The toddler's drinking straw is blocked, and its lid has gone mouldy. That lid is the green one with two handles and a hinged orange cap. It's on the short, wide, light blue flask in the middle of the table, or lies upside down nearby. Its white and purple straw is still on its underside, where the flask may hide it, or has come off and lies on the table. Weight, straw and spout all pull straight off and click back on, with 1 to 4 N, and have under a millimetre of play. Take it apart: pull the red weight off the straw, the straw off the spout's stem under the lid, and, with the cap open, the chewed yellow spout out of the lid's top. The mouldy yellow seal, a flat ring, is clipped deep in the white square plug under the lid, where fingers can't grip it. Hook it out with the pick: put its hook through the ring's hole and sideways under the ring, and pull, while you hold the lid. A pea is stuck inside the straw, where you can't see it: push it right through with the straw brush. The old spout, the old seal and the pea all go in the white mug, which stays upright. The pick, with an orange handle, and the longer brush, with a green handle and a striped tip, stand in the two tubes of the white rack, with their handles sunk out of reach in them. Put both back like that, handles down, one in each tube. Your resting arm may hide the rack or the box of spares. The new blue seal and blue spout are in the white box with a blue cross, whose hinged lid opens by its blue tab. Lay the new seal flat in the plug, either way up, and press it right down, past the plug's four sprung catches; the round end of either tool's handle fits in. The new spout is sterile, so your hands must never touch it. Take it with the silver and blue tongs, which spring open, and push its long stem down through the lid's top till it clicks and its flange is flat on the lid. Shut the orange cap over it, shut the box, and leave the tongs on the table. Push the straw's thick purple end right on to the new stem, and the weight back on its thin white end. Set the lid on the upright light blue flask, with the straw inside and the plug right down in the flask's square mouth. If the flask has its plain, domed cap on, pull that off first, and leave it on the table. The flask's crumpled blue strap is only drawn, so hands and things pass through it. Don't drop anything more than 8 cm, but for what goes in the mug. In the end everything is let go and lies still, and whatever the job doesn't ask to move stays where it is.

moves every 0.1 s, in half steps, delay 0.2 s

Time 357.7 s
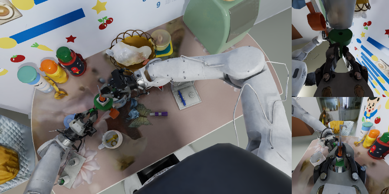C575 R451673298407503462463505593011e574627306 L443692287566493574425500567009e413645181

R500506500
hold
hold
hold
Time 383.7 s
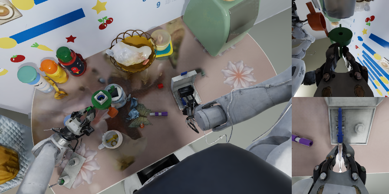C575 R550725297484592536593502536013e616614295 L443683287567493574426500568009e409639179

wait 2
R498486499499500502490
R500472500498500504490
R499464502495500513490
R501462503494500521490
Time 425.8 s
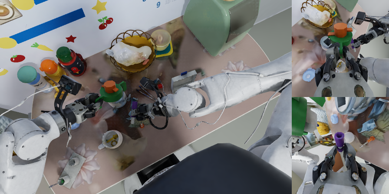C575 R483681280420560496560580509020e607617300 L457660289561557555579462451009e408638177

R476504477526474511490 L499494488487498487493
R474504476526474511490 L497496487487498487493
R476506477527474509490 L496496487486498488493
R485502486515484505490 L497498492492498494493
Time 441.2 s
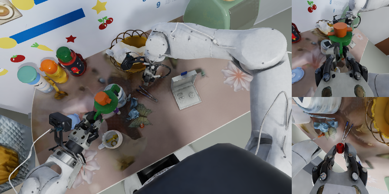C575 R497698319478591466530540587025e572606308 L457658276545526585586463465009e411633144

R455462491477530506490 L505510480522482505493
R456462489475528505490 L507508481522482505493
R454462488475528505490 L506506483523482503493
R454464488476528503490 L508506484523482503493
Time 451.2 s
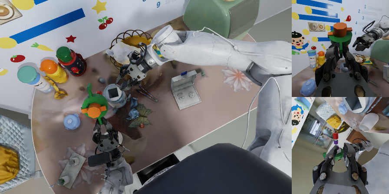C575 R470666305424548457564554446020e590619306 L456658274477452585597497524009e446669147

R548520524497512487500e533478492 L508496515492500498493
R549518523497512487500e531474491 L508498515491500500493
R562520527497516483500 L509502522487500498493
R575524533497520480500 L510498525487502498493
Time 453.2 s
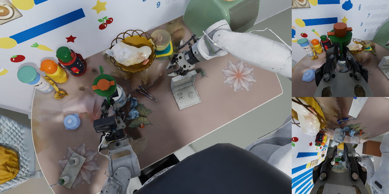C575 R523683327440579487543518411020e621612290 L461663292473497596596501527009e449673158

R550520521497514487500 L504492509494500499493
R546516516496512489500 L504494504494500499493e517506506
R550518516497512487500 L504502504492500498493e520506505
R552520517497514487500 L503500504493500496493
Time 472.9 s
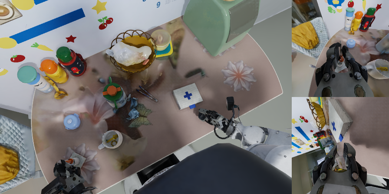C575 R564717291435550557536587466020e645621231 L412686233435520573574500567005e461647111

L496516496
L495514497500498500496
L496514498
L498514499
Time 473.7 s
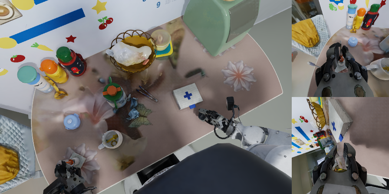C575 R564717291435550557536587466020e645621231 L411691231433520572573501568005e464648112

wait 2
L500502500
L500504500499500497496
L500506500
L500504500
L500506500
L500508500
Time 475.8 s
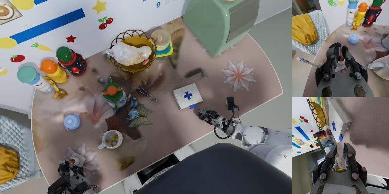C575 R564717291435550557536587466020e645621231 L411699231434521572574500568005e465651114

L500520500
L500518500
L500514500
L500514500
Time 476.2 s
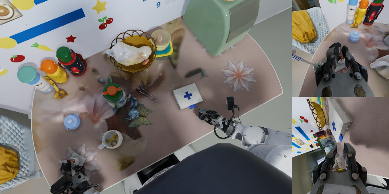C575 R564717291435550557536587466020e645621231 L411704231434521572574500568005e466653116

L500514500
L500514500
L500508500501500498526
L500502500501500498526
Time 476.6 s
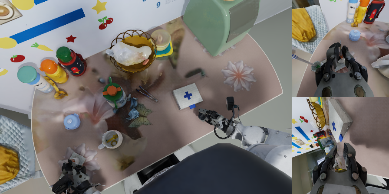C575 R564717291435550557536587466020e645621231 L411706231434521572574500568005e466654117

L500500500500500500520
hold
hold
hold
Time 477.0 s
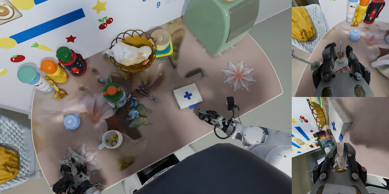C575 R564717291435550557536587466020e645621231 L411707231434521572574499568030e467654117

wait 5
L516492481
L533484461
L542468452
L541454454
L539434459
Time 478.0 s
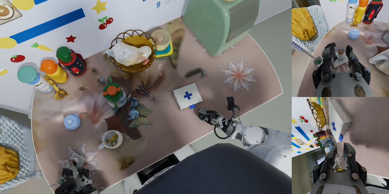C575 R564717291435550557536587466020e645621231 L415705227434521572573499568030e469650113

L538420461
L522446478
L508482493
hold
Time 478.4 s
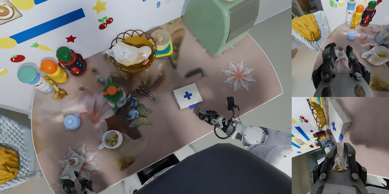C575 R564717291435550557536587466020e645621231 L422692219434521572573499568030e471638105

hold
hold
hold
hold
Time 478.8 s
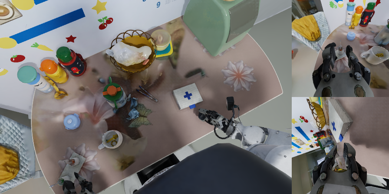C575 R564717291435550557536587466020e645621231 L422691219434521572574499568030e471636104

hold
hold
hold
hold
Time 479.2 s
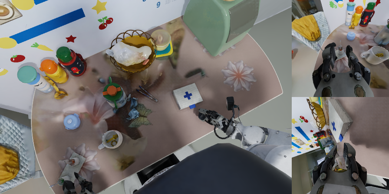C575 R564717291435550557536587466020e645621231 L422691219434521572574499568030e471636104

hold
hold
hold
hold
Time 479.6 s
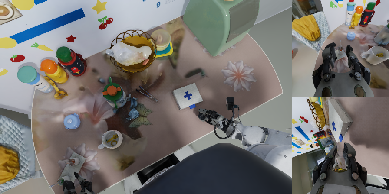C575 R564717291435550557536587466020e645621231 L422691219434521572574499568030e471636104

done
